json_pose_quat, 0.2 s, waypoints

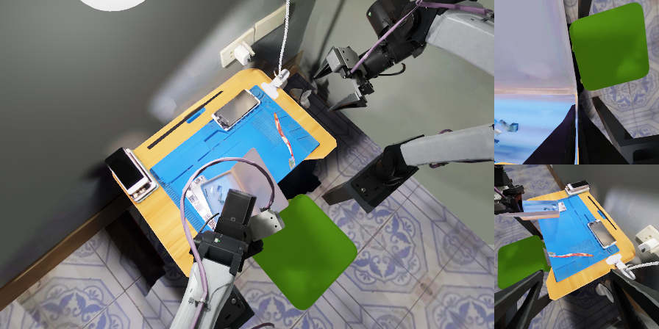R 249 -254 193, 26 72 -65, 94 -34 0, 89. L 108 89 63, -6 -29 -96, -98 19 0, 2. Camera 110 95 707, 21 -16 -96, -61 -79 0
{"right": {"position": [0.249, -0.254, 0.193], "rotation": [0.240, -0.743, -0.520, -0.346], "gripper": 0.089}, "left": {"position": [0.108, 0.089, 0.063], "rotation": [0.114, 0.628, -0.764, 0.094], "gripper": 0.002}}

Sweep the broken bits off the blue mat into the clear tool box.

{"right": {"position": [0.248, -0.254, 0.193], "rotation": [0.241, -0.744, -0.519, -0.346]}, "left": {"position": [0.157, 0.067, 0.075], "rotation": [0.087, 0.720, -0.673, 0.143], "gripper": 0.000}}
